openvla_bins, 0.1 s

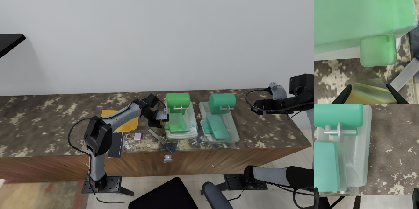R 529 19 630, 5 14 99, 100 -4 -4, 98. L 20 129 827, 52 54 66, -3 78 -62, 34. Camera 838, -3 -62 -79

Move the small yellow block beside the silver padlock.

128 128 128 128 128 128 255 117 134 127 128 128 128 57
